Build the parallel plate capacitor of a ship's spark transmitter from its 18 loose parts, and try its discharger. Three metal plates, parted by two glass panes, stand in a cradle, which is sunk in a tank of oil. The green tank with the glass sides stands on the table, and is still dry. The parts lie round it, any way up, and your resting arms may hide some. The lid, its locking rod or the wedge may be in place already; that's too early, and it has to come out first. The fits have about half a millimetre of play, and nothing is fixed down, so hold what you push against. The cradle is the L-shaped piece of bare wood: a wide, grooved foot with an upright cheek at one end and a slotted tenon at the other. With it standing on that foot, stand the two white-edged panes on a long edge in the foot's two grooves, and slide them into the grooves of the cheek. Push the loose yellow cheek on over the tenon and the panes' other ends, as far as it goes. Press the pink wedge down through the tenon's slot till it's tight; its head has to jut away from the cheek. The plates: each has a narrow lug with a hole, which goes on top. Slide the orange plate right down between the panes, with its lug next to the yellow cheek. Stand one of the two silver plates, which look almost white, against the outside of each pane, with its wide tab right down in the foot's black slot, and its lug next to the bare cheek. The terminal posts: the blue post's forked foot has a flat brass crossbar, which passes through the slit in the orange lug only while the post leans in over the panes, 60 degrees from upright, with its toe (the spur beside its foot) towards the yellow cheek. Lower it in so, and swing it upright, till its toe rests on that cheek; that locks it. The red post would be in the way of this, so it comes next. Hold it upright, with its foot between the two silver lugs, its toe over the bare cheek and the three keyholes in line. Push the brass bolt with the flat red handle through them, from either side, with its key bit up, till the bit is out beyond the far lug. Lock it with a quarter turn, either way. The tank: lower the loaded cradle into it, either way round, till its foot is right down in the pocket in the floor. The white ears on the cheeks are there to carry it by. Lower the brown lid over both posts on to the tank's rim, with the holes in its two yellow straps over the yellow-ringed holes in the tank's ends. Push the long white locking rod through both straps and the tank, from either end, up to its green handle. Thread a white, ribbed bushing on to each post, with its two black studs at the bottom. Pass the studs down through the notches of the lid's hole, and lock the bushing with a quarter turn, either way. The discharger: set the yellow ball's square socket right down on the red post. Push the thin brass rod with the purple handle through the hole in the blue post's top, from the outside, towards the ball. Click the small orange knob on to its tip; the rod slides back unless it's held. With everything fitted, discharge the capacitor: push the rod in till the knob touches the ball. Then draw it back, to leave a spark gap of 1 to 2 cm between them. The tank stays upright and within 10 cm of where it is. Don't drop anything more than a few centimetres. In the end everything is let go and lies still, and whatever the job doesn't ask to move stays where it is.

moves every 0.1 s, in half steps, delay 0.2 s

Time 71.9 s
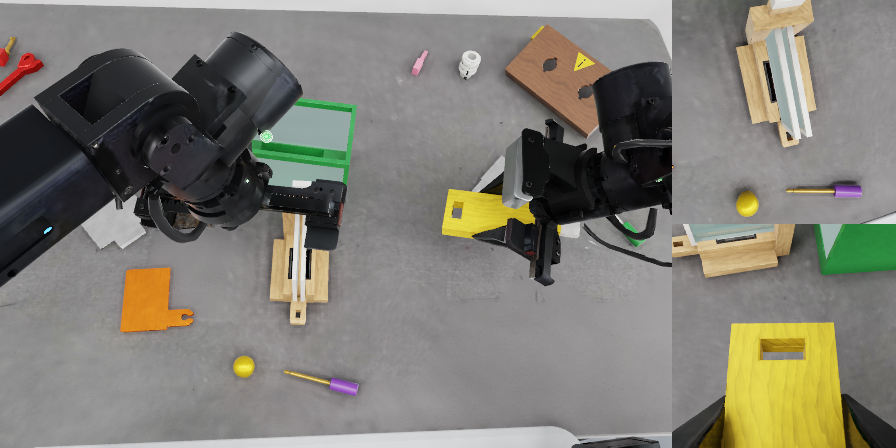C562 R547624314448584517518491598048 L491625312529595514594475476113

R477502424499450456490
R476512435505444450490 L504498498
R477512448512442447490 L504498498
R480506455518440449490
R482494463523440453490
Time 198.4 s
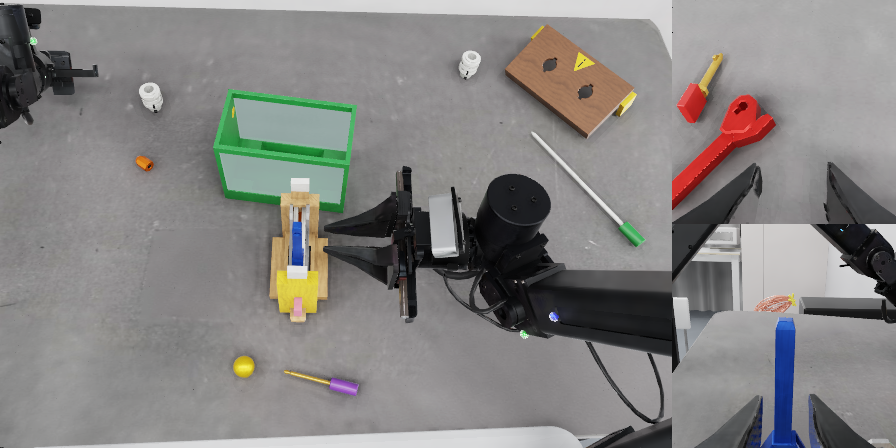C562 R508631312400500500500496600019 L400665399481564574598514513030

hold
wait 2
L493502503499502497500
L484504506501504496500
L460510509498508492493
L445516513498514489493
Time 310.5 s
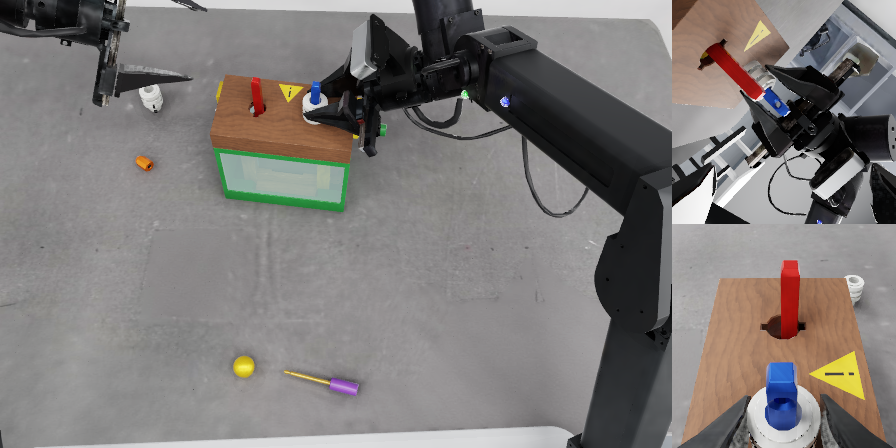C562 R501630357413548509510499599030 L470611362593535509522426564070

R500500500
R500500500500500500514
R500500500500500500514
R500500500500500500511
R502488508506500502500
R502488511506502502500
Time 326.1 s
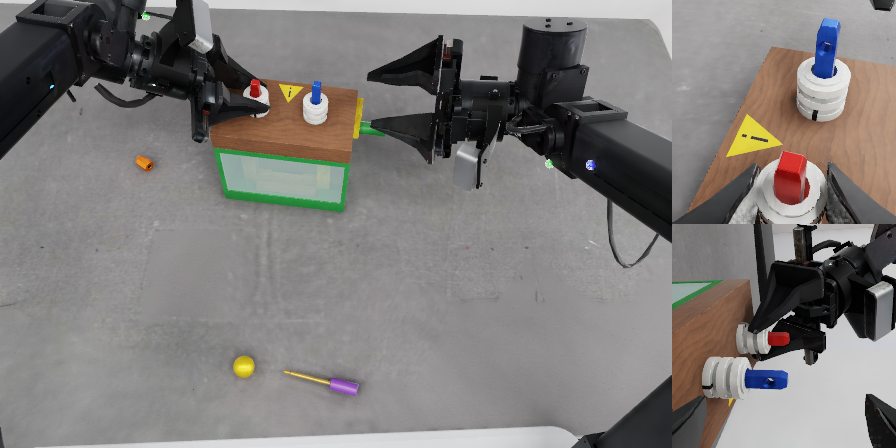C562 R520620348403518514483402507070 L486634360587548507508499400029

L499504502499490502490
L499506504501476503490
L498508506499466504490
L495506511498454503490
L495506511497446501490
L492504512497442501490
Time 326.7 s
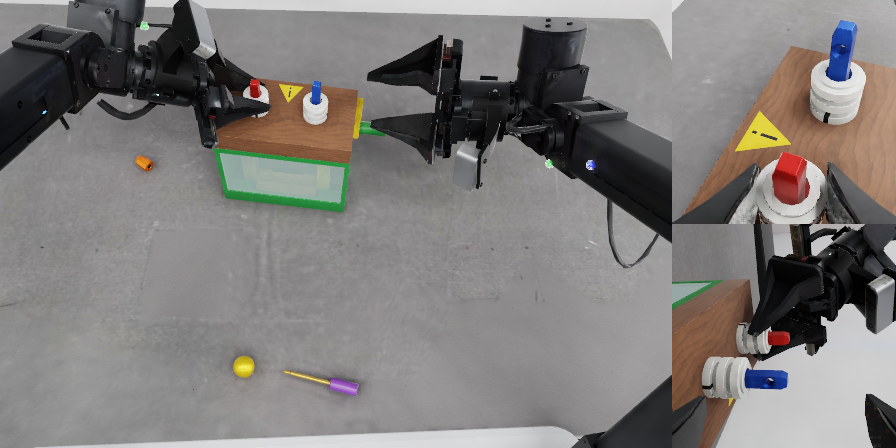C562 R520620348403518514483402507070 L486634360584549524527501404029

L492504512497442501490
L490504510496442499490
L490506510497442498490
L490506508497444498490
L488506507497444498490
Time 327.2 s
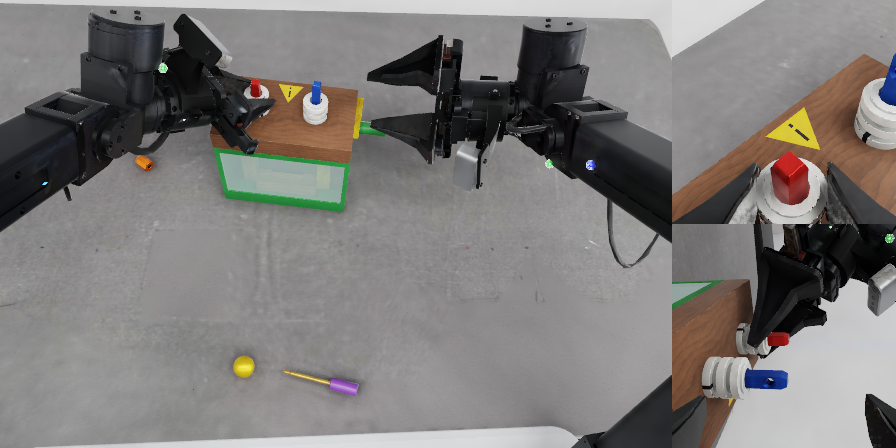C562 R520620348403518514483402507070 L486634362563549560569500427029

L488506507498444499490
L488506507498444499490
L488506507498444499490
L491506503498444496490
L493506500498448496490
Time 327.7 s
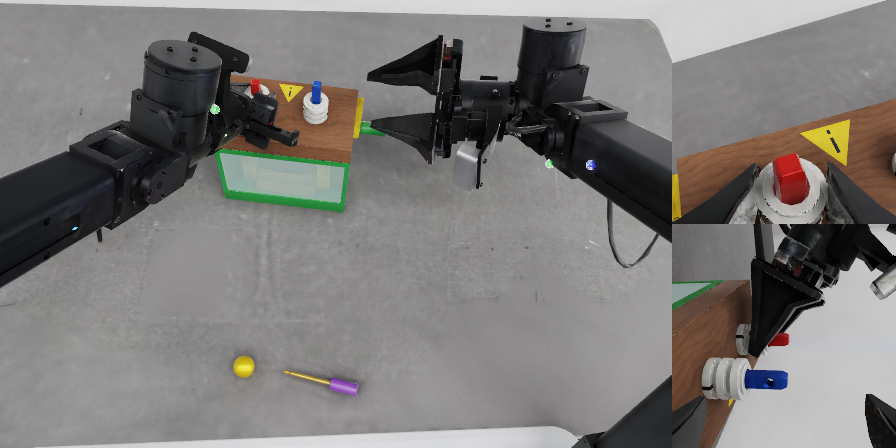C562 R520620348403518514483402507070 L486634363534550580592501460029

L493508500498448496490
L494506498498454496490
L494506498498460496490
L496506499498472496490
L497506498498482496490
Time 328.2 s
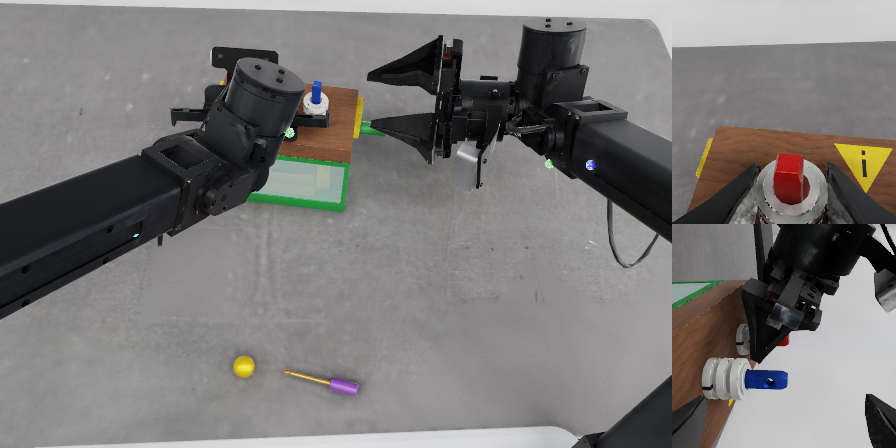C562 R520620348403518514483402507070 L485634364499549587600501500029

L498506499498492496490
L501506498
L501506498
L501506498
L501506498
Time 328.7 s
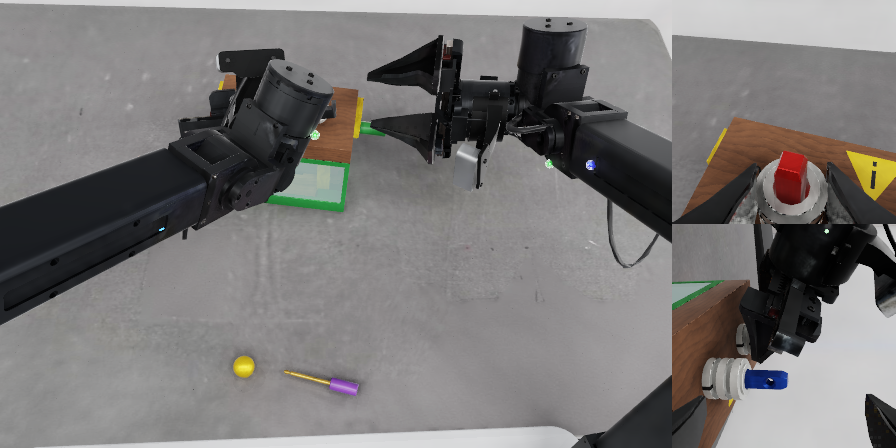C562 R520620348403518514483402507070 L485634364492548587600500509029

L501506498
L501506498
L503504499
L502504501
hold
L500502500
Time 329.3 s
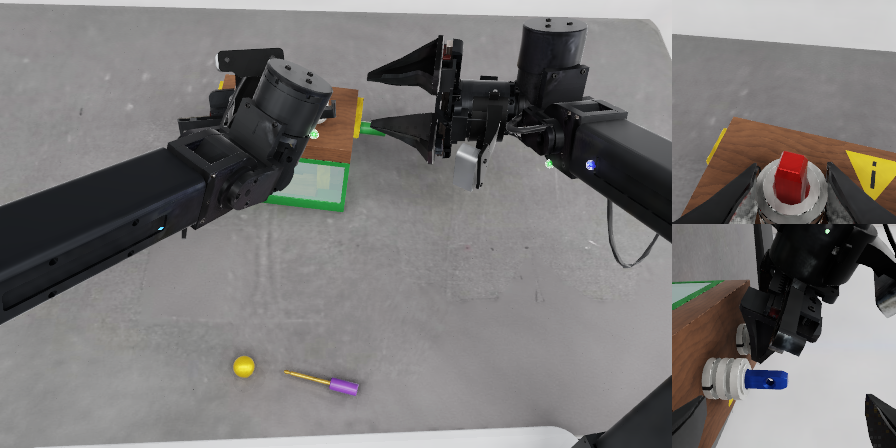C562 R520620348403518514483402507070 L485634364492548587600500509029

L500500500
L500500500500500500514
L500500500500500500514
L500498500502500501511
L501482506507496497500
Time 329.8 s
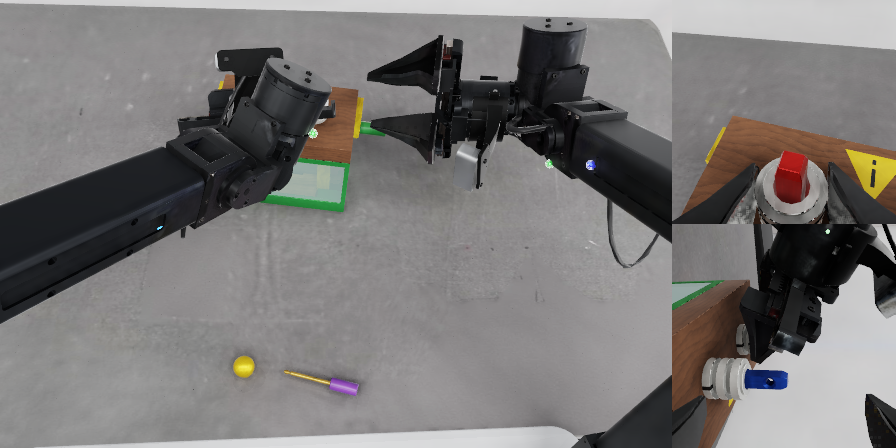C562 R520620348403518514483402507070 L484637363493552585600501507041

L501478506507496497500
L501480506507498497500
L501480498506498499500
L502480494
R497508491493500500494 L501466484
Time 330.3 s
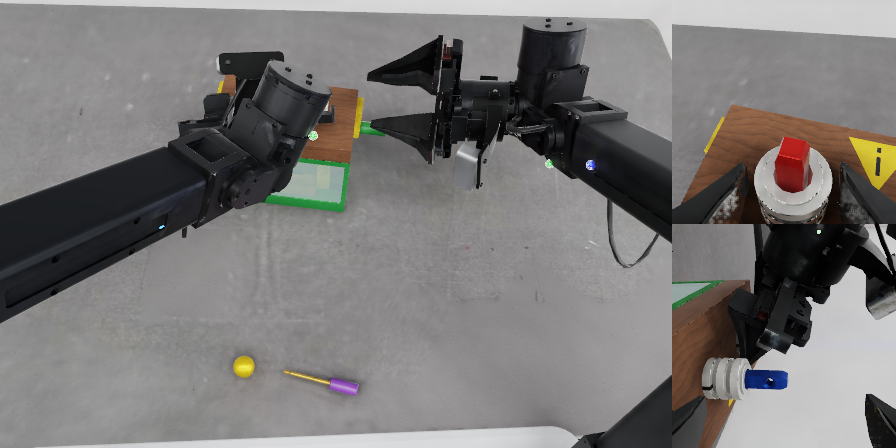C562 R520620348403518514483402507070 L485635363493550586600500508041

R491516482485502497494 L501456477
R481534460468504493484 L491430477
R472546442456506489487 L480414479499496497500
R464562422441506486489 L451418490498494496500
R462572411434508484495 L427432501496492495500
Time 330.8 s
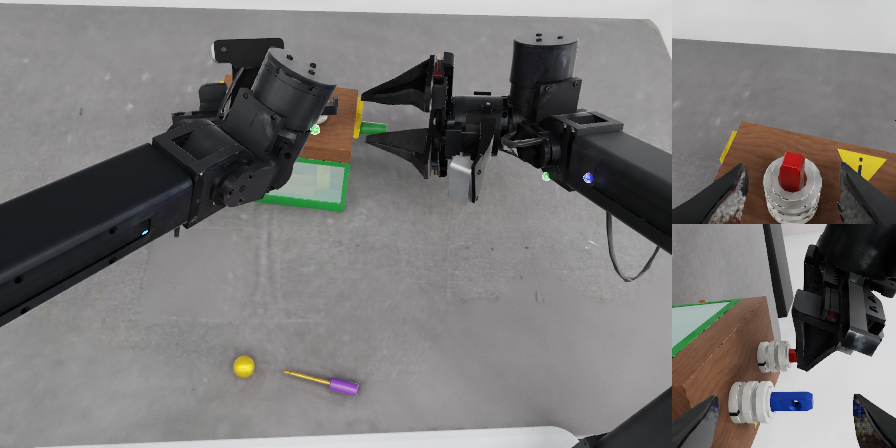C562 R517625341404524513480405524053 L484622359493550587600499508041

R462578404428508482500 L415480507493492495500
R462578404426510481500 L417518508493494493500
R462576404426510481500 L435552506495496494500
R460576402426512481500 L454562507496498495500
R459574404428512482500 L479548505
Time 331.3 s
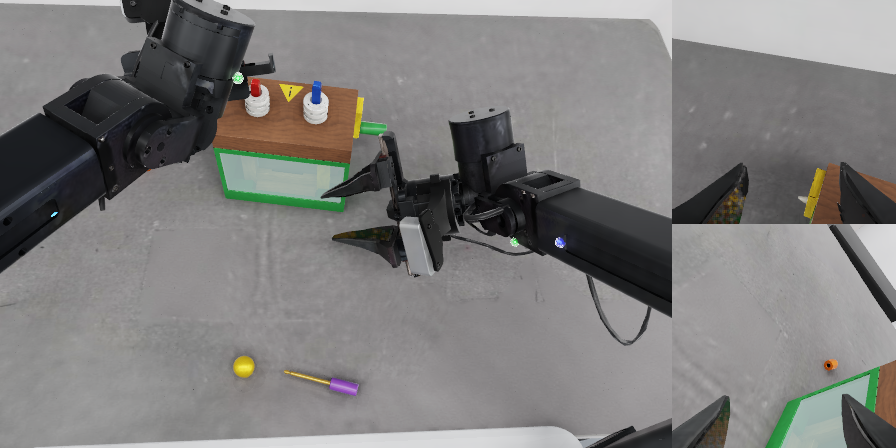C562 R507642318409542498470437571049 L465620360488553584598495517041

R460570407429512483500 L491534503
R465562420438510484500 L501512503
R470552431444508486500 L502498504
R477534453462508491500 L502494504
R484522467475506495500 L502496501
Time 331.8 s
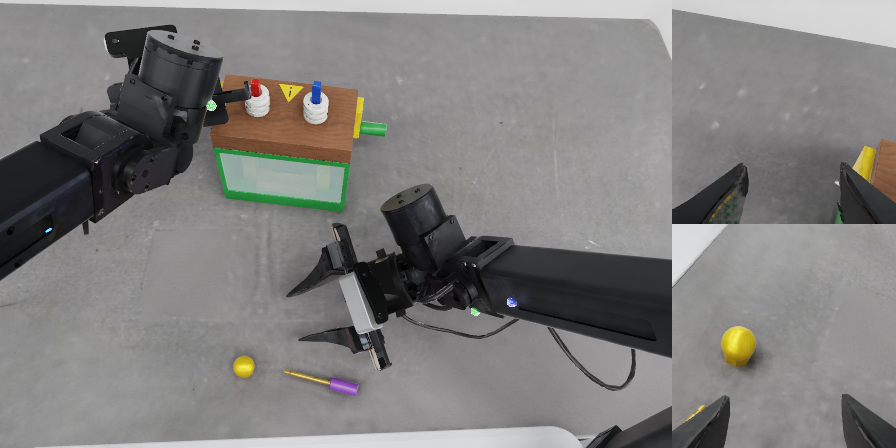C562 R498657296416550479469489594049 L462628360489554583598494517041

R489508488489504498500 L502496501
R494502498 L502496501
hold
hold
hold
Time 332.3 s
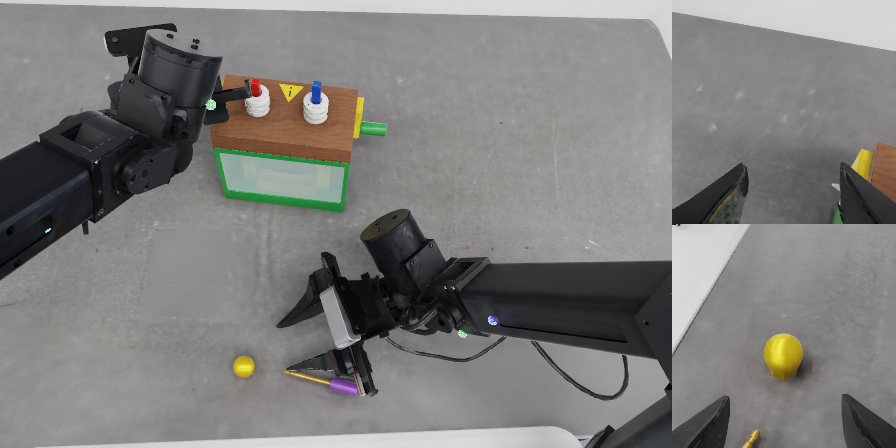C562 R496660292417550475472501596049 L462628361489554583598494516041

hold
hold
hold
R488508497500498500500
R476516493500496500500
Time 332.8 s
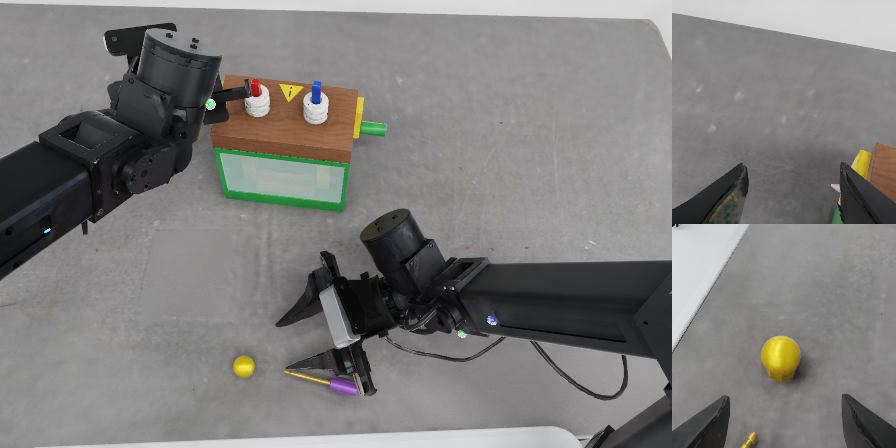C562 R496660292417550476472500596049 L462628361490554584598494516041

R464522490500496500500
R461520490501496503500
R464518490
R476510496
R479508498
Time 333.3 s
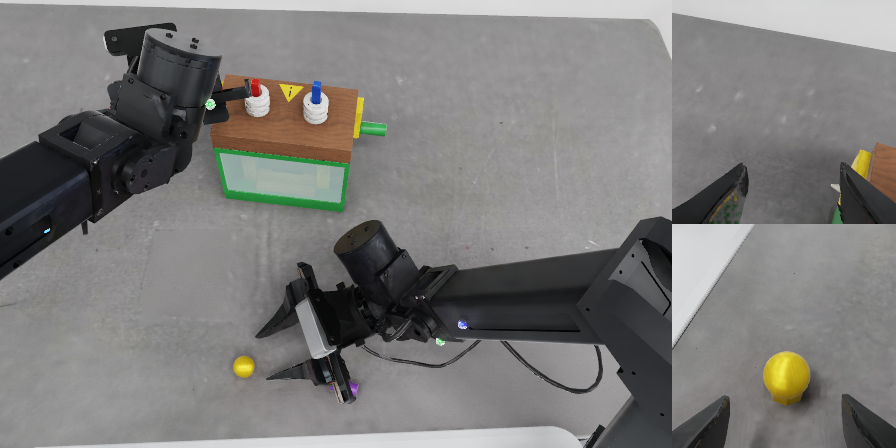C562 R489665290417549472468500595049 L462628361490554584598494516041

R482510498
R483510496
R485508497
R487506498
R487506498
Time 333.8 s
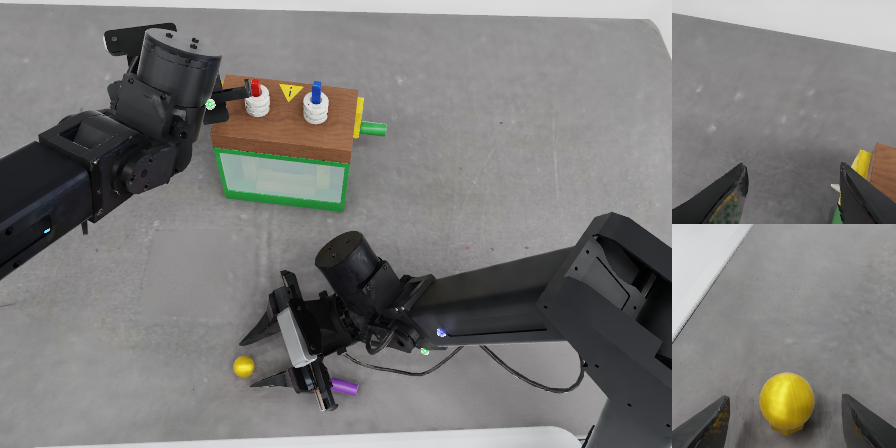C562 R484667288417549473468499595049 L462628361490554584598494516041

R487508498
R489506498
R496504499498500499460
R499500502500500500460
R502502501498500499467
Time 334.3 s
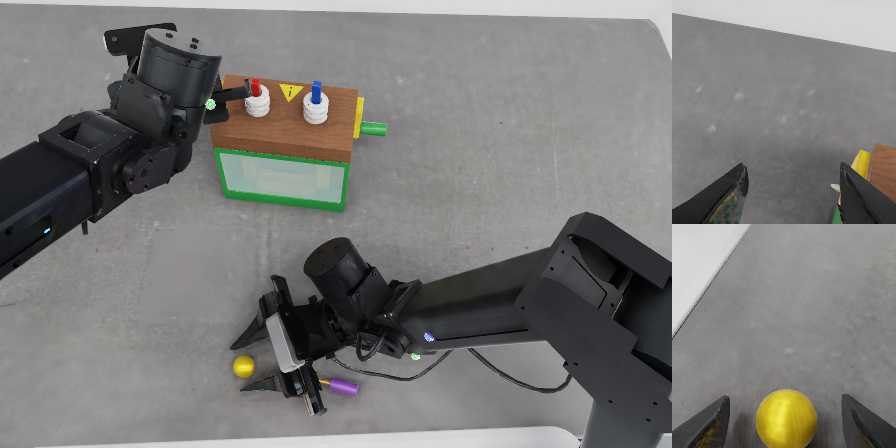C562 R482668288417549473468499595034 L462628361490554584598494516041

R503502499498500499476
R503502499498500499476
R501502498498500499476
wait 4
R500494500 L498500499498500492507
R502484501 L498500499497500483507
R502464518500510500490 L497502493489500466517
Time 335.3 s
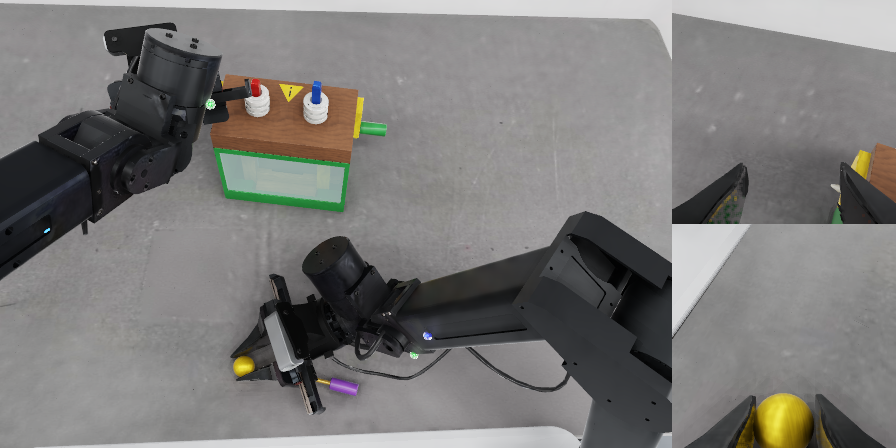C562 R482668288417549472468500595025 L462627361491554584598493516045

R497442537502520501490 L497506491484500453514
R496424570503540502490 L497504486480500438515
R498418591503554499490 L502504482476500425509
R501412612502568501490 L505504479475500420505
R503408623499576502490 L506502477473502419500
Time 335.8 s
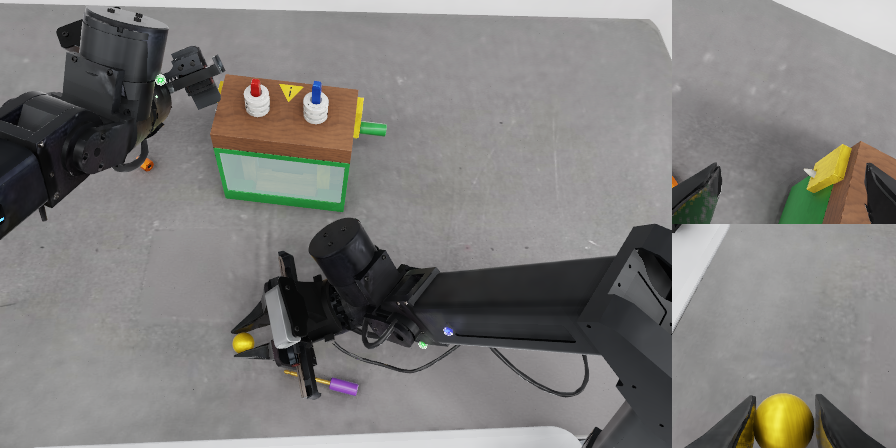C562 R482656297414550490488500599025 L460626359514562577588456519069

R506406630498578503490 L506504477473502419500
R507406631499580504490 L506504477472502420500
R511406629501580503490 L506498480475502420500
R514404628501580503490 L508492481476502418500
R513406626498580503490 L507488483476502418500
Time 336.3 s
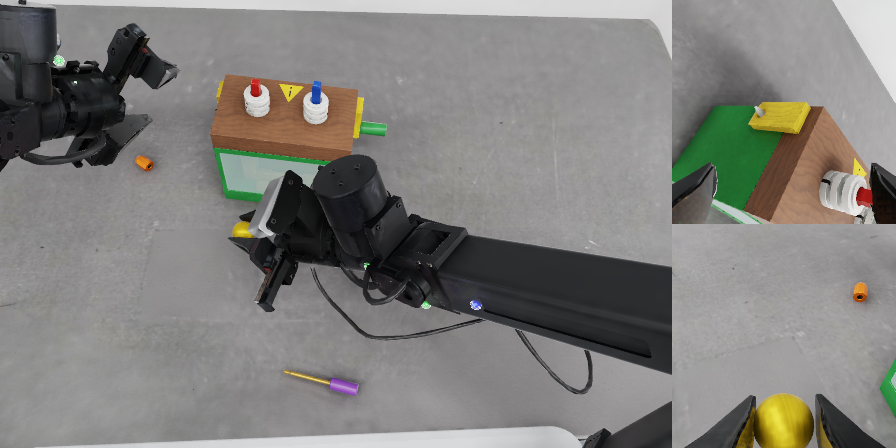C562 R482635325424550541547500588025 L459625355552555565545417533069

R516414622496580502490 L506486485478502419500
R518422612499574502490 L503486485478502422500
R520430601500570500490 L500488486479502428500
R518452576500554500490 L500486486482502434500
R517472553500542500490 L502486487484504443500
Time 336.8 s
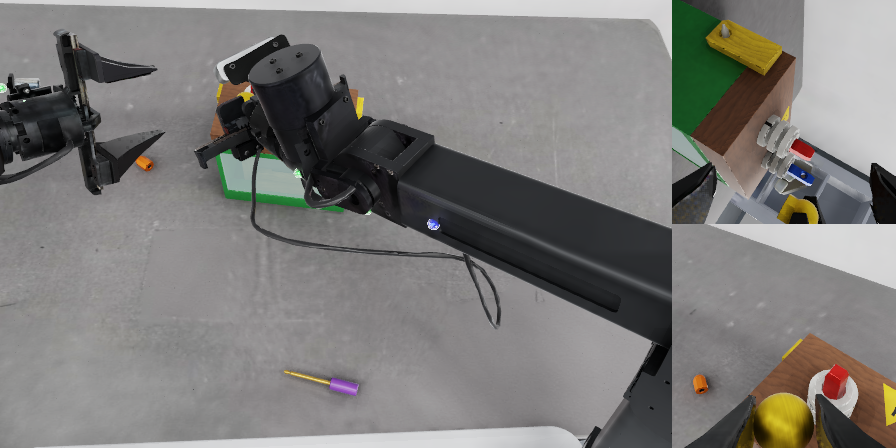C562 R481615352459550577588500547025 L457623352577525559490414549069

R511490530502524501490 L502486487487504452500
R509498516502514501490 L500488486490504462500
R504496508503508502490 L500492490493504475500
R503492507504506501490 L500494493494502484500
R503490507504504501490 L502500494495502489500
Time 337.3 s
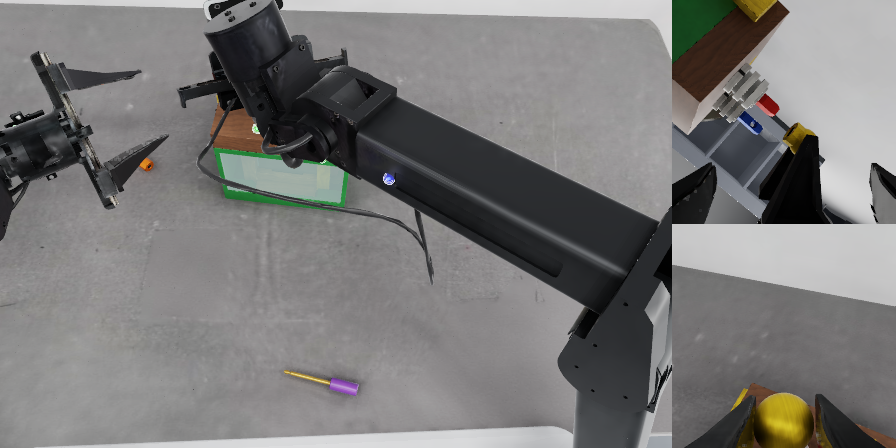C562 R482613359474551582595500531025 L456621350582502556463427557069

R501490506 L502504494496502495500
R501490506 L502506497
R501488506 L502506497
R501490503 L501506496
R501492503 L502506497
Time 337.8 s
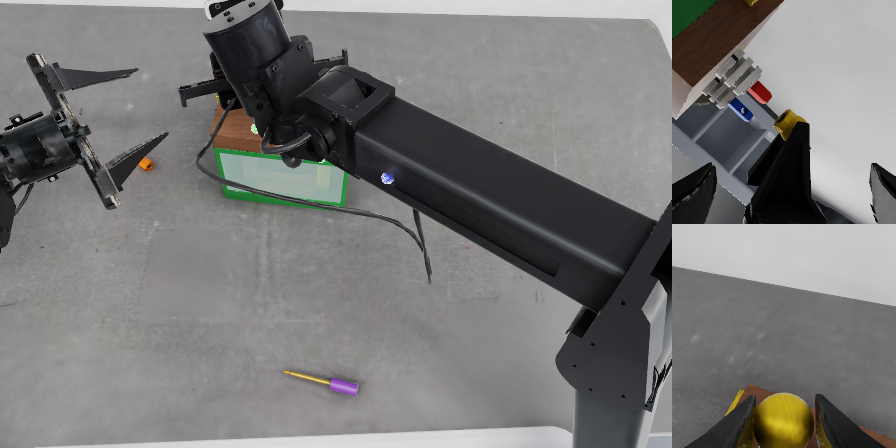C562 R482613359475551582596500530025 L456620350583499556460429558069

R499496502 L502504497
hold
hold
hold
hold
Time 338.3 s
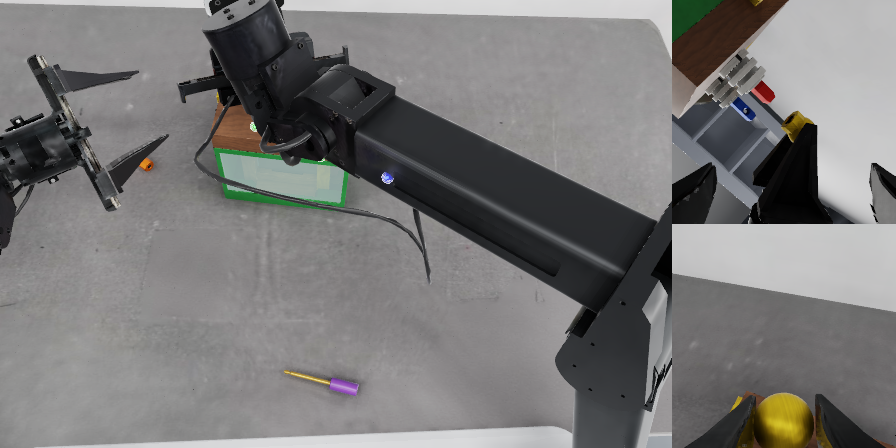C562 R482612359475550583596500529025 L456621349583500556460430559069

hold
R500506500
R500512500
R500512500
R500512500
R502514501
R502520501
R502518501
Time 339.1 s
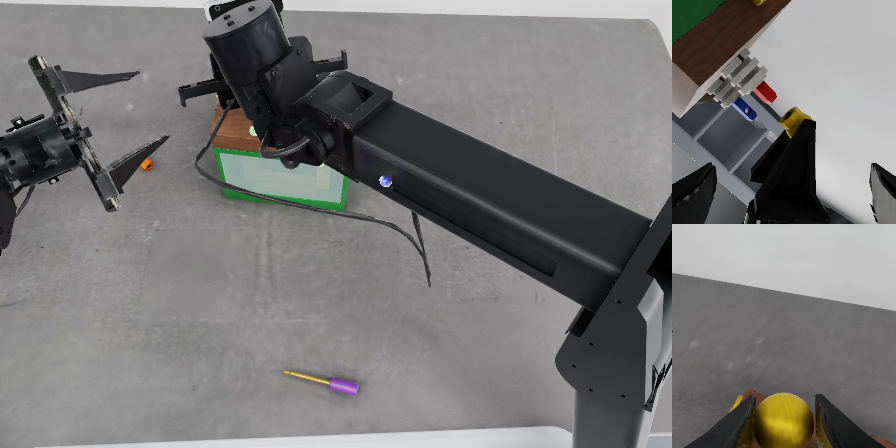C562 R482615359475549583596500529025 L456621349583500556460430559069

R502514501
R502516501
R502514501
R502514501
R502516501
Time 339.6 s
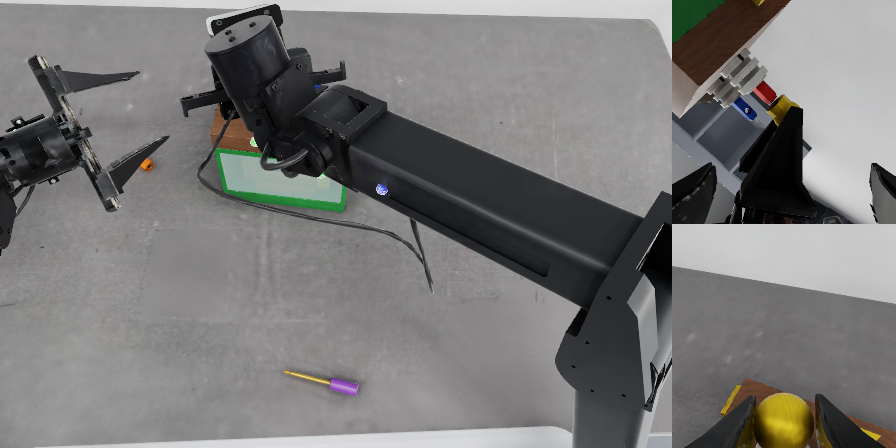C562 R482618359475549583596500529025 L456621349583500556460430559069

R503514502
R502514501
R502516501
R502518501
R502518501
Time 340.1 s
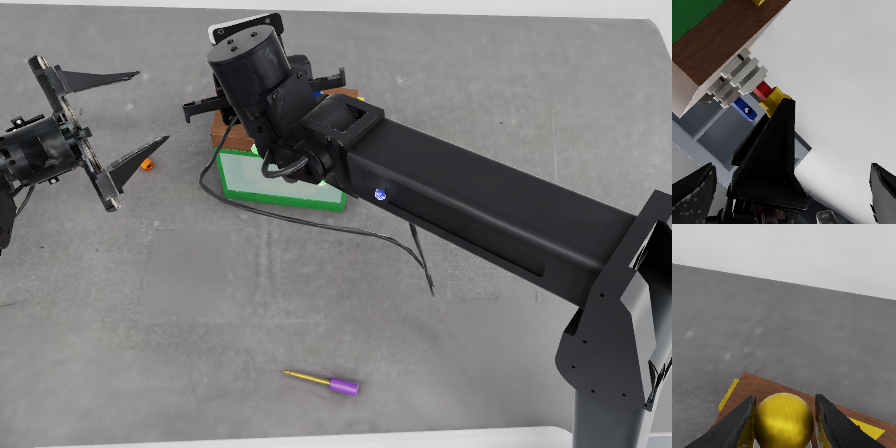C562 R482621359475549583596500529025 L456621349583500556460430559069

R502516501
R502510501
R502506501
R502506501
R502506501
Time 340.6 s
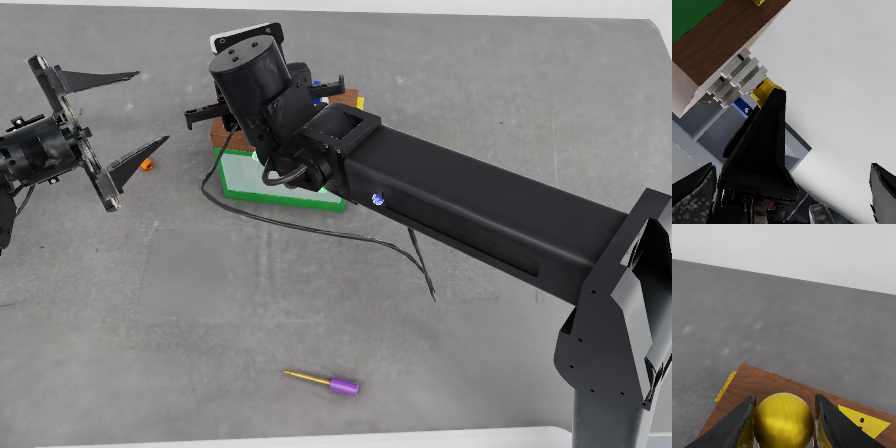C562 R482623359475549583596500529025 L456621349583500556460430559069

R502504501
R500504500
R501504498
R500504500
R498504499
R499504497
R501504498
R501504498
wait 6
R500502500500500500515
R500502500500500500515
R500502500500500500512
R499488504
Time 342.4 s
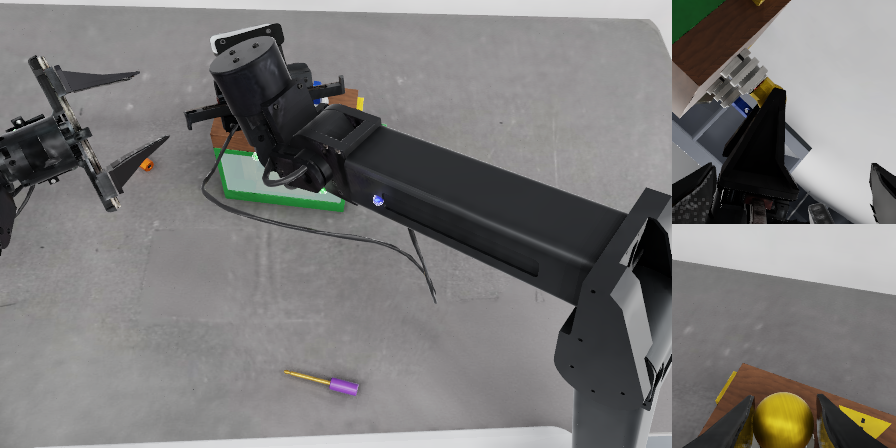C562 R482625359475551582595499530037 L456621349583500556460430559069

R499486504
R498488503
R501490503
R501488498
R503484492
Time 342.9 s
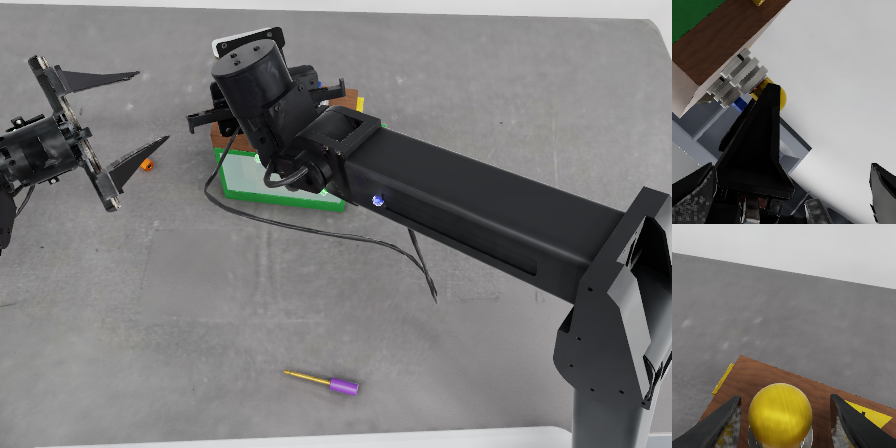C562 R482624359475550583596500529039 L456621349583500556460430559069

R507476476500498500500
R513472460498496499500
R524488437495486497500
R534506419493478493500
R541532402492466490500
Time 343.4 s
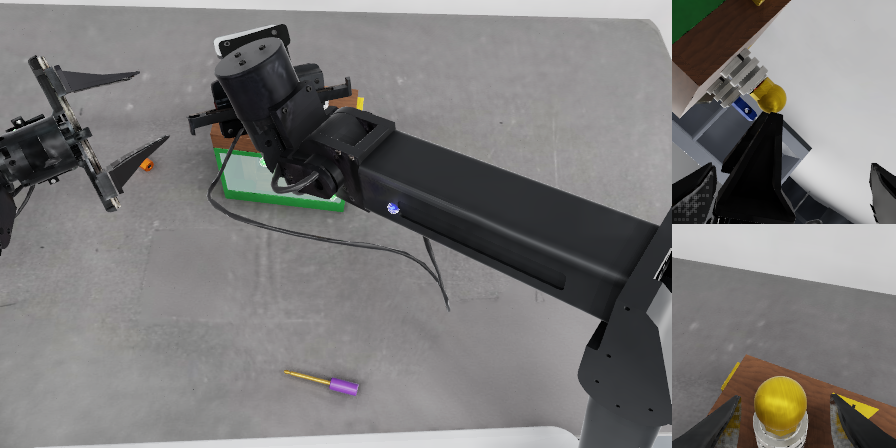C562 R485619353472550582595500532039 L456621349583500556460430559069

R544548390491458489500
R545558385490452490500
R545558385490450490500
R545558385490450490500
R546560384491450489500
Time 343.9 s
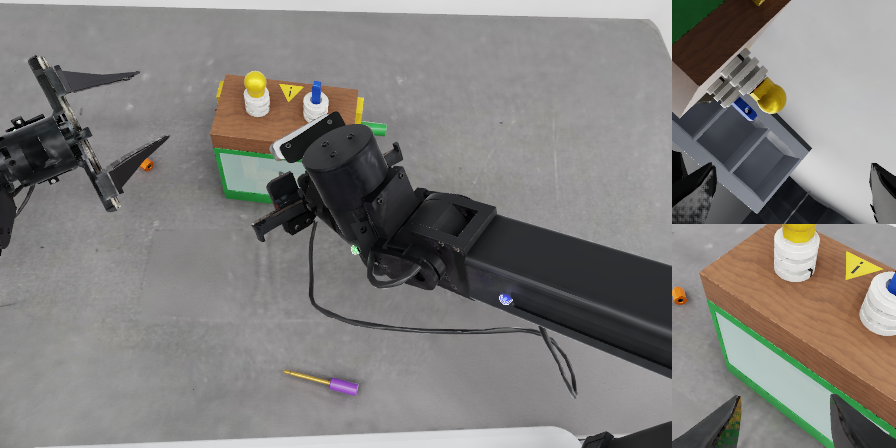C562 R499631327454560565580496561039 L456621349583500556460430559069

R549562383491450489500
R551564380491450489500
R552564378488450489500
R552564378488450489500
R547558389490454490500
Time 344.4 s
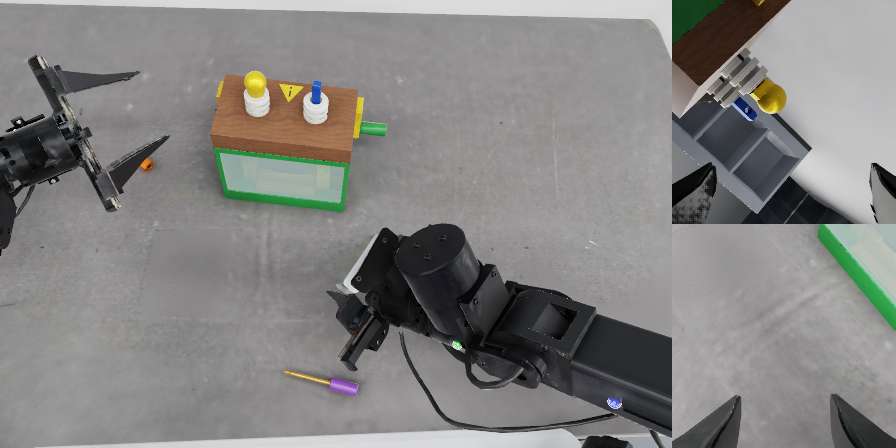C562 R513646300439570539551496586039 L456621349583500556460430559069

R542554400490460490500
R530538428493470493500
R521526449493478495500
R509510472496488499500
R502504482497492501500
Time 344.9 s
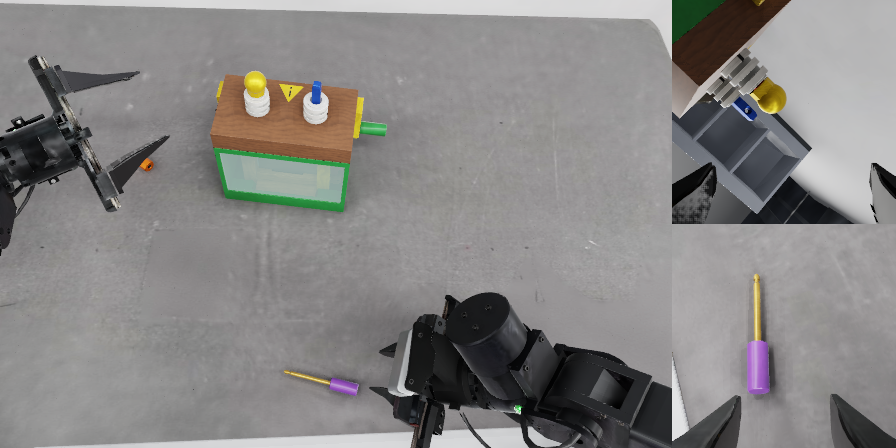C562 R522656282437576518527499596039 L456621349583500556460430559069

R500500490
R500500493
R500500493
R498500492
R500500493
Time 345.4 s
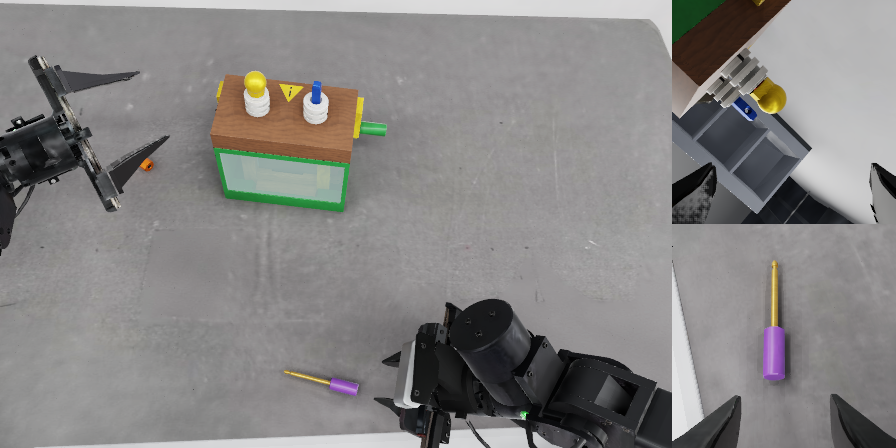C562 R523656280437576516524500597039 L456621349583500556460430559069

hold
hold
hold
hold
R489512502
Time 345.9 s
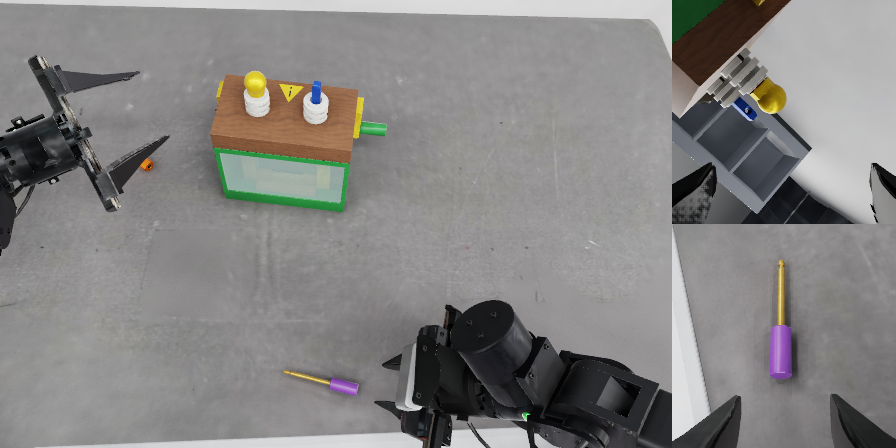C562 R523656280436576515524501597039 L456621349583500556460430559069

R479524505
R469532510502504501500
R467530513503506502500
R468526515505506503500
R478514514504504505500
R482510512502504504500
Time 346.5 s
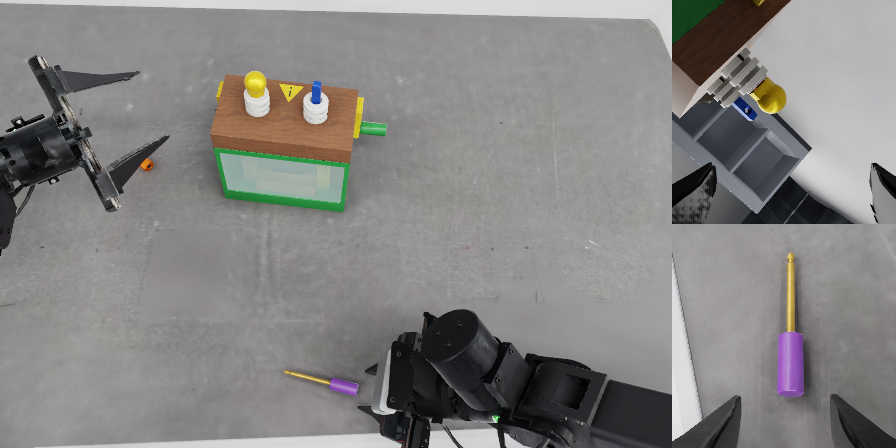C562 R517665280438577514523501597039 L456621349583500556460430559069

R482512509
R484512509
R486510510
R489508509
R490508508
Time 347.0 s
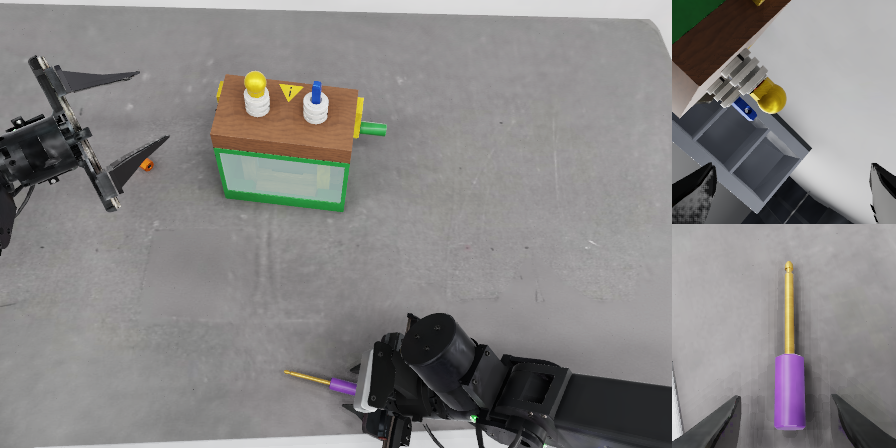C562 R514668281437576514524502597039 L456621349583500556460430559069

R490508508
R490508508
R493504507502504501461
R498502506503504499461
R501502503501502498477
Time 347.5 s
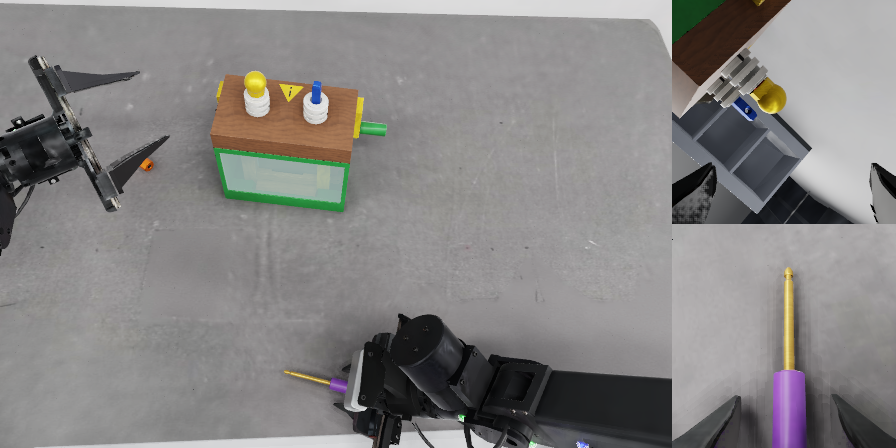C562 R512670282436576515524501597019 L456621349583500556460430559069

R502502504500502500488
R502502504500502500488
R502502501500502500488
hold
hold
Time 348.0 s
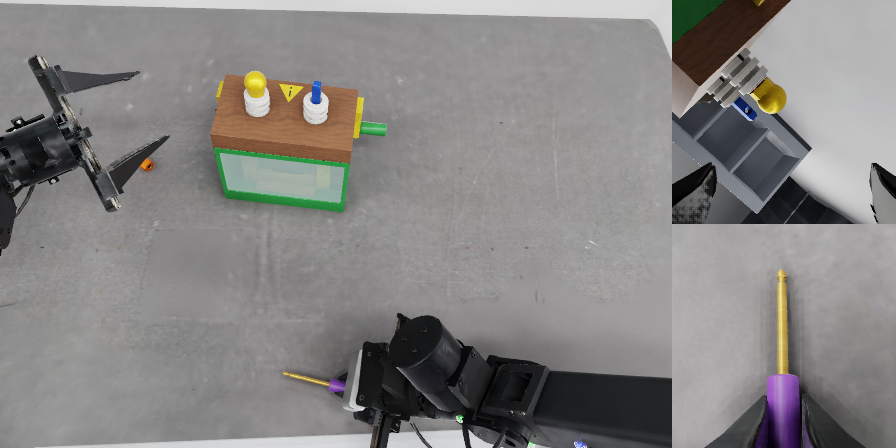C562 R511670282436575515524501597014 L456621349583500556460430559069

hold
hold
R501492503 L498502511505498506494
R501484503 L496504519509496511494
R502466518500498500490 L493510542520492524482
R502450536 L492514558530490535485
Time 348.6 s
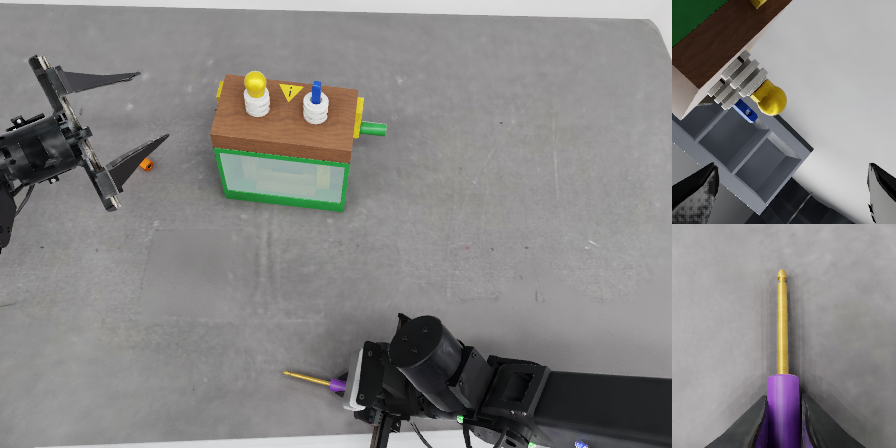C562 R512669282437576516525501597014 L456621350583501556462427557065

R510434563502492501490 L490522571539488549481
R518428580502488501490 L488528577544490559488
R524426596501486503490 L488536574544494567494
R526428600499484504490 L487540571542498570500
R527428606499484504490 L489544563540504573500
